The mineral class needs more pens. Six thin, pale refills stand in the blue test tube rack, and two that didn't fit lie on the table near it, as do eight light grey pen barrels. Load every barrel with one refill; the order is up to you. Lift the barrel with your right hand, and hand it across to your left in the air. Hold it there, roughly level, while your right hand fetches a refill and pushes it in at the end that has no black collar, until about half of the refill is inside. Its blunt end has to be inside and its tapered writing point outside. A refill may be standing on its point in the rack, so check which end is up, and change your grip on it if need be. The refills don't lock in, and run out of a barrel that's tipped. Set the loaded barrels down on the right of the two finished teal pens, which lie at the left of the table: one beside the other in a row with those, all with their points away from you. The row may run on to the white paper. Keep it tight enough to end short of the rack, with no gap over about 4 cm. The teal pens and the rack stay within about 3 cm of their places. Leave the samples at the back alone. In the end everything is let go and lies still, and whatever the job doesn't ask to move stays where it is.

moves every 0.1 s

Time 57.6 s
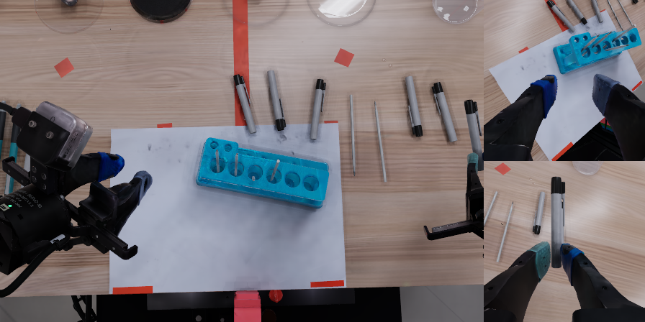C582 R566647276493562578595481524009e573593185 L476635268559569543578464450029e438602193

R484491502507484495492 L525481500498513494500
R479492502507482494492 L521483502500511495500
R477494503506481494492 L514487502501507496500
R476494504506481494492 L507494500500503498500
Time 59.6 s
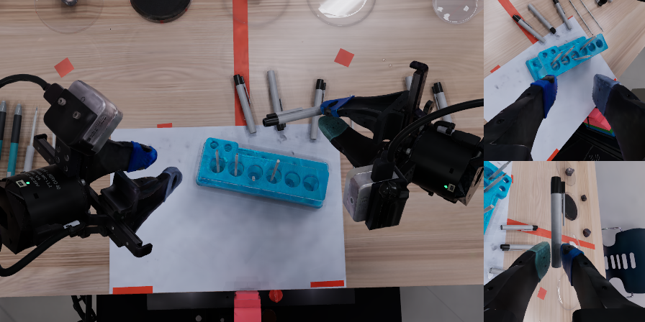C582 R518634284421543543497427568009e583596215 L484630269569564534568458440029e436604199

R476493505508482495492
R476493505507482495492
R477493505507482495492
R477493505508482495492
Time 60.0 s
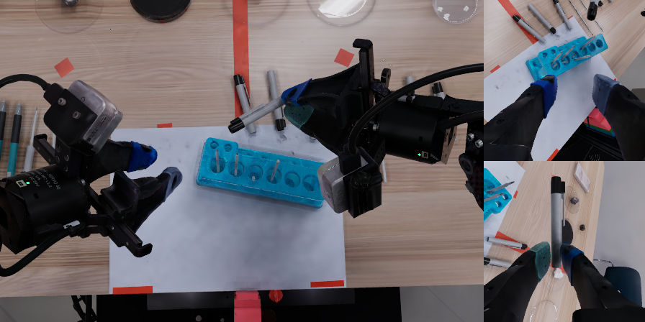C582 R508631286415545527475421556009e579597225 L484630269569564534568458440029e436604199

R477494505508482494492
R472494499507483495492
R469493493506484495492
R480496492503490498492
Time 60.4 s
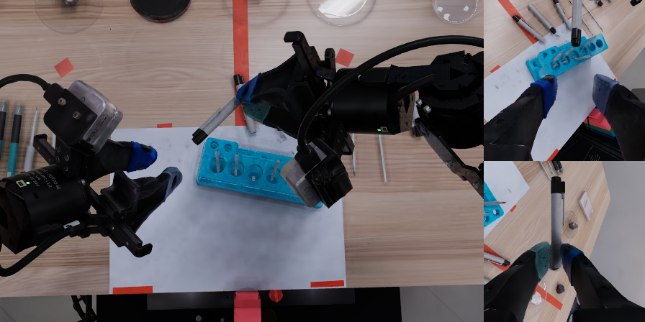C582 R498629285414550512459419541009e575598234 L484630269569564534568458440029e436604199

R486497490502496500492
R486500485
R485501482
R487501484499498500492e500500500
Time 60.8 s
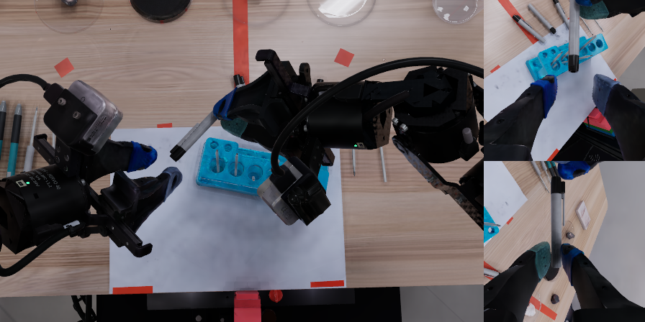C582 R493629280414550511458418539009e574599234 L484630269569564534568458440029e436604199

R490501488e502498502
R492500491
R495500494
R495500493
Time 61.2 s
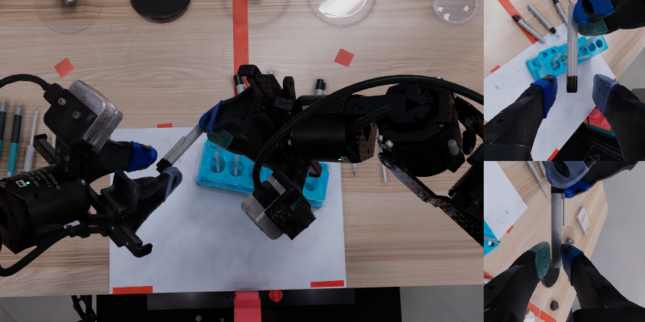C582 R490629278414550511457418539009e574599235 L484630269569564534568458440029e436604199

R495501491
R494501491
R494501491e502498502
R496501494e503497502
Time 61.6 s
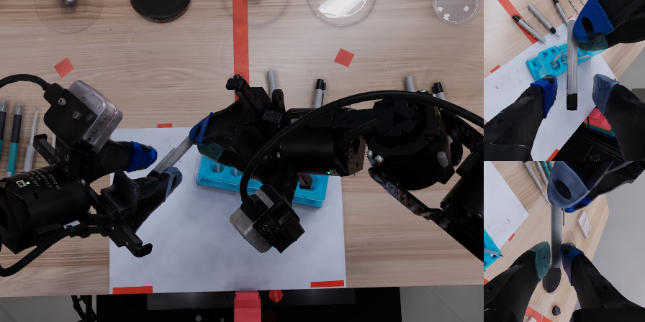C582 R488629274414550510457419539009e574599234 L484630269569564534568458440029e436604199

R500500497
hold
hold
hold
hold
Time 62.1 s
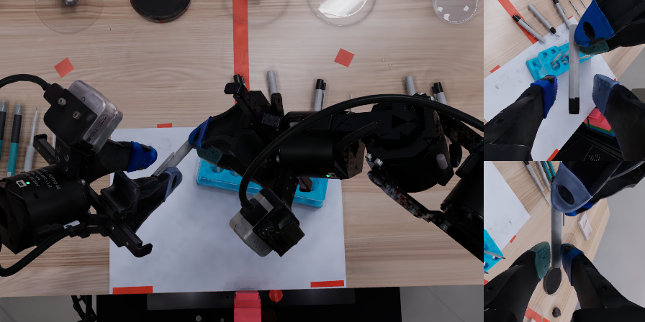C582 R488629274414550509457419539009e574598234 L484630269569564534568458440029e436604199

hold
hold
hold
L501500501500500500488
L502501501500500500488
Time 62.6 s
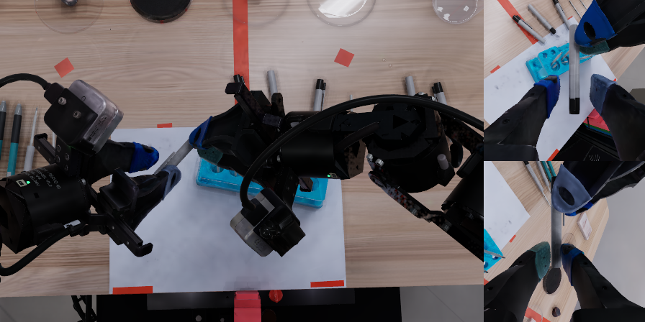C582 R488629274414550509457419539009e574598234 L484629269569564534568458440022e436604200

L502501501500500500475
L502501501500500500481
L501500500500500500491
Re502497504 L501500500500500499491
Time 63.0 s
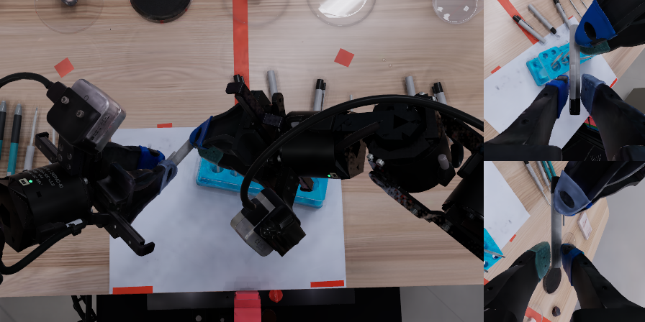C582 R488629274414550510457419539009e574598234 L484630269568565533568459440009e436604200

R499500500500499500516e503496505 L501500500499500499491
R500499501501500500516
R508496502500500500511
R516494502
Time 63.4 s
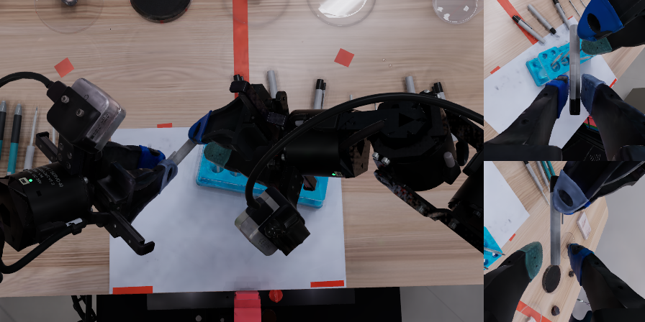C582 R490628274414550509457419539023e576596235 L484630269569565533568458440009e436604200

R526491504499502501494
R532488505498503502494
R528491504497503501500
R518500499493506504500
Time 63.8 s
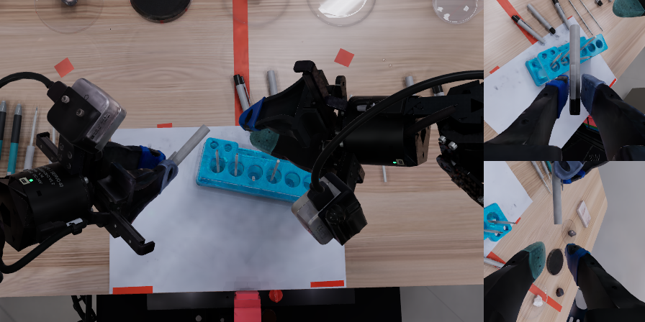C582 R500624277413548512461419544018e583592232 L484630269569565533568458440009e436604200

R511506495489510508500
R510511493486512508500e507497486
R509512494486513507500e506497487
R509512494487512507500
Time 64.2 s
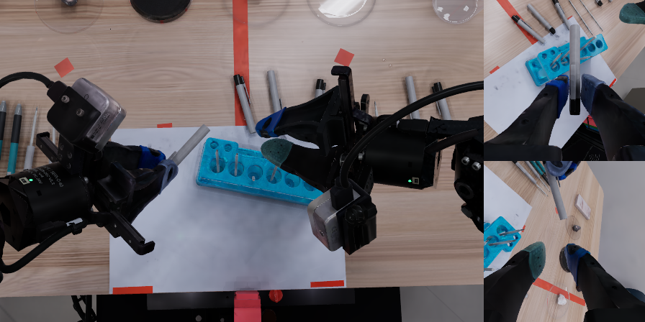C582 R503626275410539518479425562018e585591226 L484630269569565533568458440009e436604200

R508512493486512507500
R509512495487513507500
R509512494487513507500
R509513493486513507500
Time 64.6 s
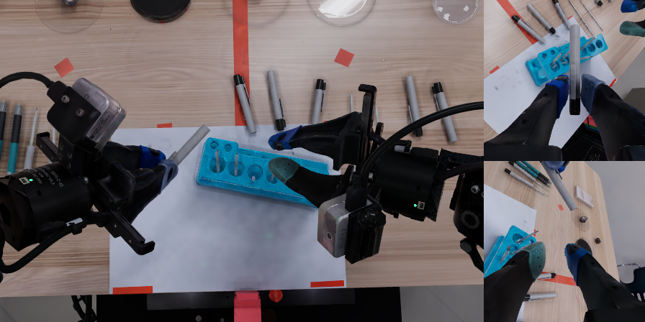C582 R506630272410533527500437577018e586592220 L484630269569565533568458440009e436604200

R509512494486513507500
R509513494486512507500
R509513494487512507500
R509512494487513507500
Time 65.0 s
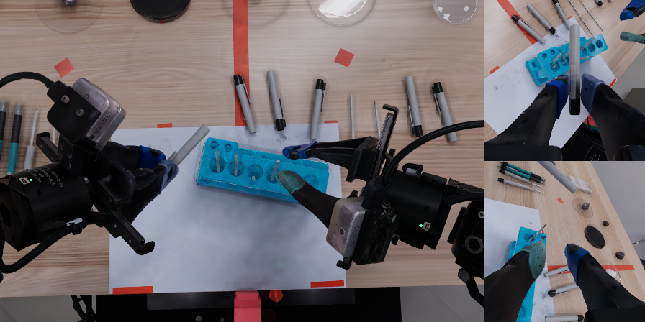C582 R509633271411529535518451585018e586592216 L484630269569565533568458440009e436604200

R508512494486513508500
R508512494486512508500
R508512494486512508500
R507513494487513508500
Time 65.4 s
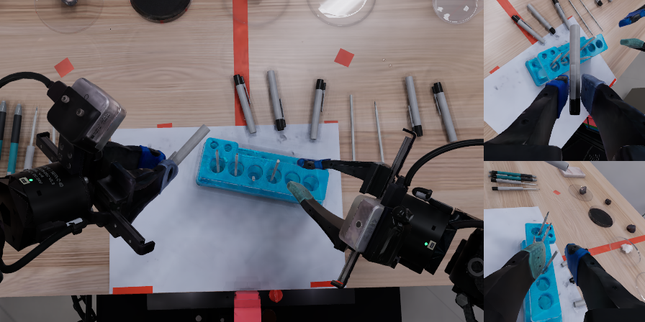C582 R513637269415528545538471588018e586592211 L484630269569565533568458440009e436604200

R507514494487513508500
R505517495486512508500
R504517496488511507500
R503513497492507504500
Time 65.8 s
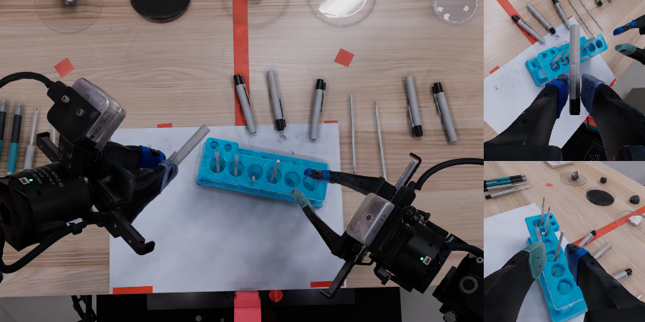C582 R515642267421527555555491583018e584594207 L484630269569565533568458440009e436604200

R502511498493506503500
R502510499494506504500
R501511498494505503500
R502510498494505503500
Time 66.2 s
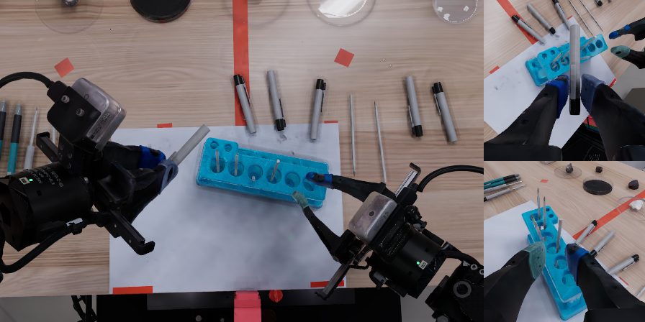C582 R516646267424528559562501579018e582595206 L484630269569565533568458440009e436604200

R501507498495503502500
R501508498495503502500
R501509499495504503500
R500507498496503502500
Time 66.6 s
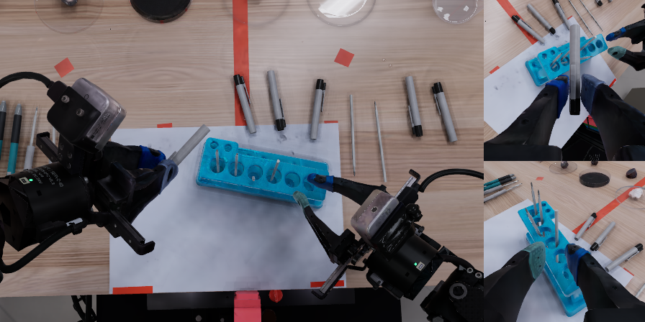C582 R516648267426529561565507575018e581596205 L484630269569565533568458440009e436604200

R500504498
R500502499
R499502499
R499502499
R500502499
hold
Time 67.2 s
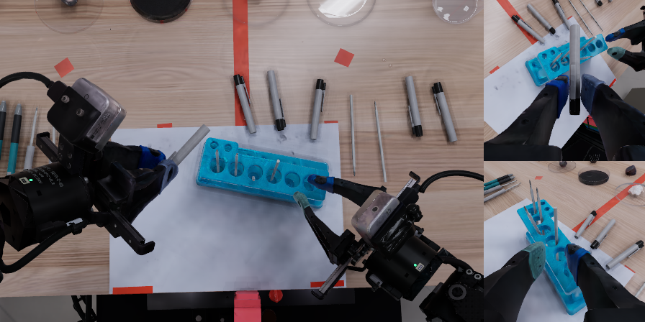C582 R516649267427529561566508575018e581596205 L484630269569565533568458440009e436604200

hold
hold
hold
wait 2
R496501503
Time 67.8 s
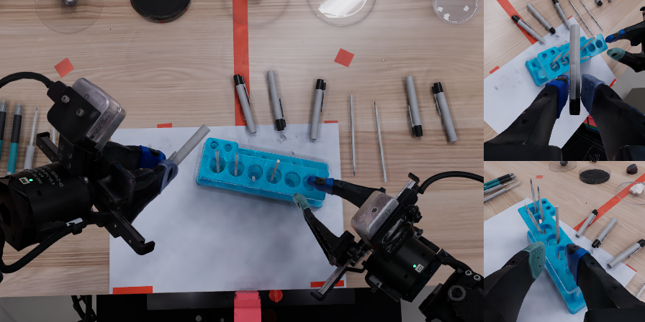C582 R516649267427529561566509575018e580597205 L484630269569565533568458440009e436604200

R492501506
R487502511499500501500
R485504514
R486504512
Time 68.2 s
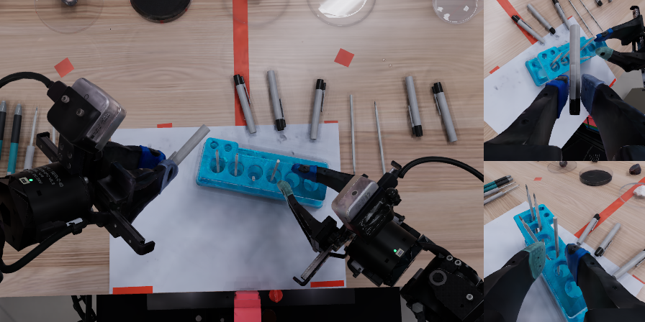C582 R512651271427529561566510574018e577600207 L484630269569565533568458440009e436604200

R489503509
R494502504499499500482
R498500502500499500482
R499500501500500500495
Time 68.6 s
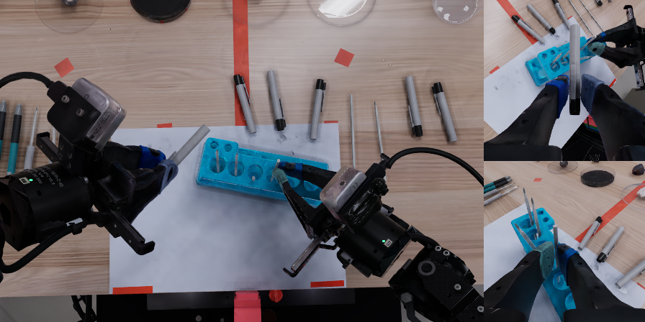C582 R510651272427530561566510574002e576601208 L484630269569565533568458440009e436604200

hold
R499491500
R500482500
R501467500
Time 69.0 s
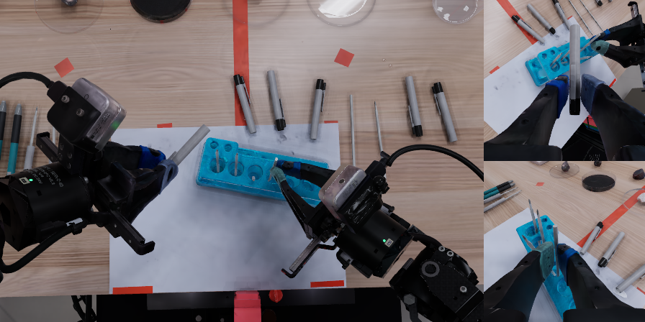C582 R509647272427530561566511574002e578600208 L484630269569565533568458440009e436604200

R501457500
R500456499
R500461498500500500499
R509480499493502495499
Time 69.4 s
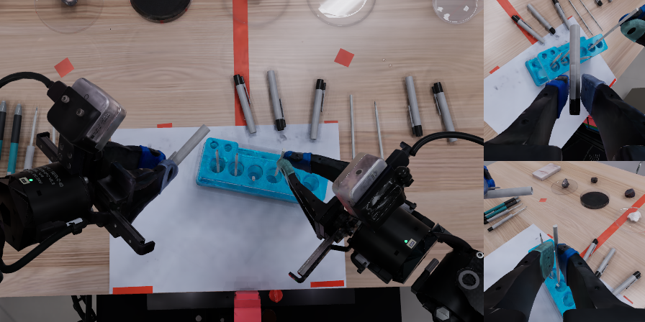C582 R510632272428533561567512573002e584593206 L484630269569565533568458440009e436604200

R517493499487504492499
R522500500485505491499
R521500499485505491498
R522501500485505490499e507490502
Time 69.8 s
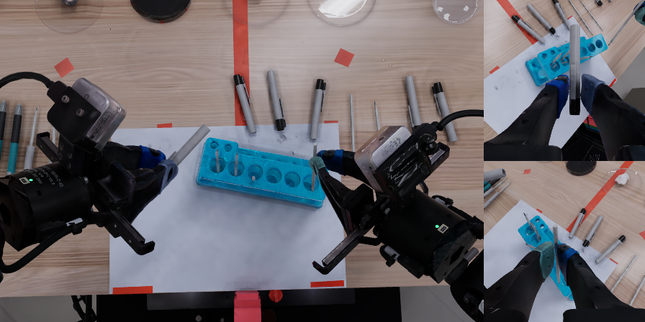C582 R519633272438556555574518565002e589587208 L484630269569565533568458440009e436604200

R522500500485505490499e506492504
R522499501485505490498
R522499501485505490498
R522500504486505490498
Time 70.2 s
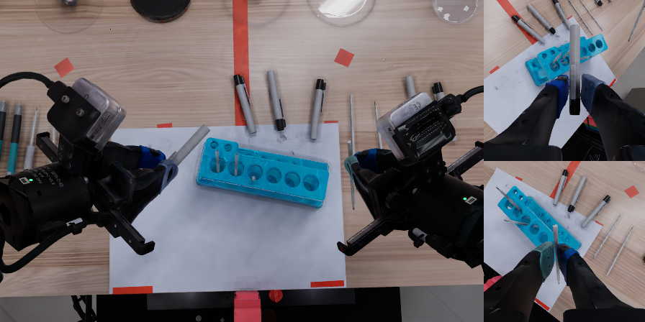C582 R528634271453577543582520554002e591585211 L484630269569565533568458440009e436604200

R522503503486505490498
R522508503486506490498
R522513503485506490498
R519520502484505490498
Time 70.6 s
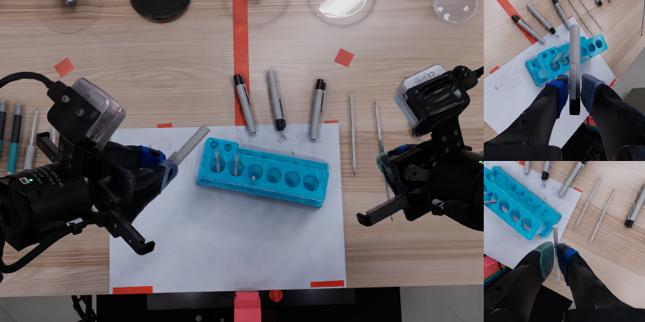C582 R538639272469591527588517543002e589587216 L484630269569565533568458440009e436604200

R519523502485506490499
R518526502485506490499
R519528501484506490498
R518529501484506490499
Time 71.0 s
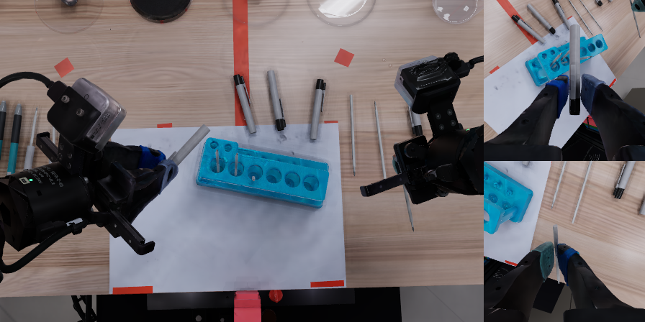C582 R545650271485599507594512532002e585592224 L484630269569565533568458440009e436604200

R519529501484506490499
R519529501483506490498
R520529501483506489498
R518529501485506490498e484502528
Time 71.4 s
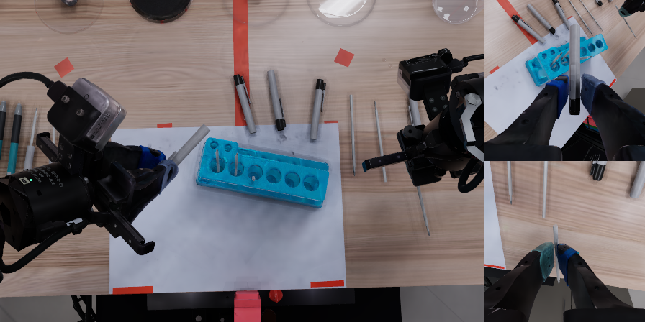C582 R552661271498599487597505523002e578596231 L484630269569565533568458440009e436604200

R517530500486506491498e482501529
R512527502492503494498
R505523502497501498499
R501515500
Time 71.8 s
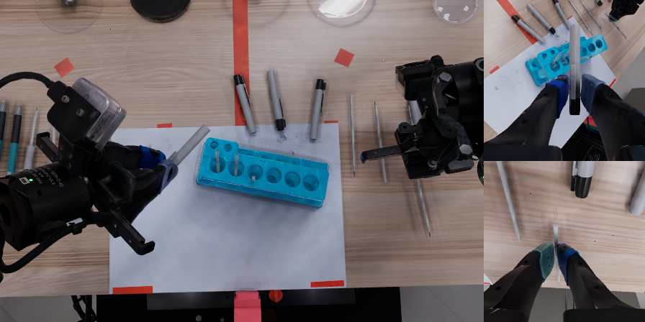C582 R556672271504596474598500518002e572598239 L484630269569565533568458440009e436604200

R501507500
R500502502501500500514
R499501502501500500512
R499500501500499500507e502496504
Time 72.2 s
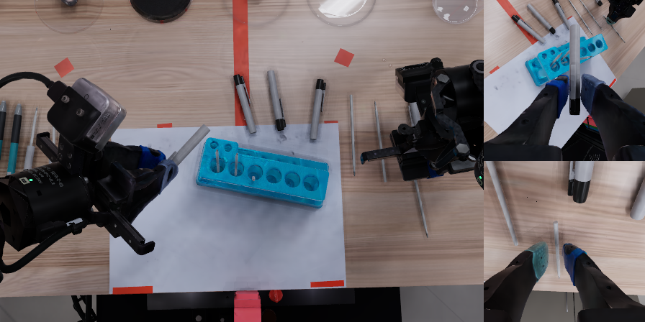C582 R556674271505596474598500518013e571598239 L484630269569565533568458440009e436604200

Re503496504
R502491502501500499500
R502483501
R500484498508500502511
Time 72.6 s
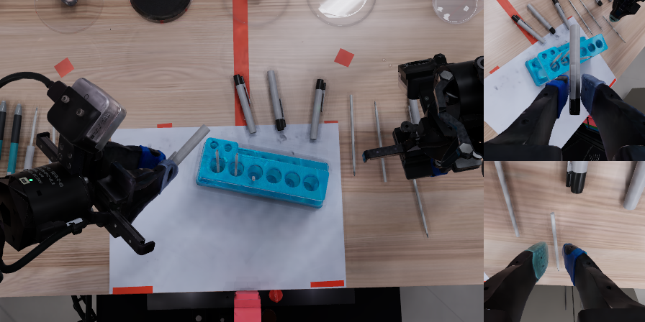C582 R557670271506596474598499518013e573596240 L484630269569565533568458440009e436604200

R499489495515499503511
R499495488516499503506
R496498488516498504500
R497499488517499504500
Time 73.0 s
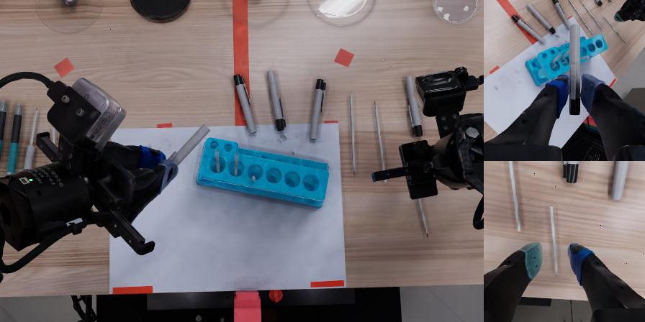C582 R557667271501600504598498518023e583593227 L484630269569565533568458440009e436604200

R498499487517499504500
R498499485516499505500
R498499485516500505500
R499499485516500504500
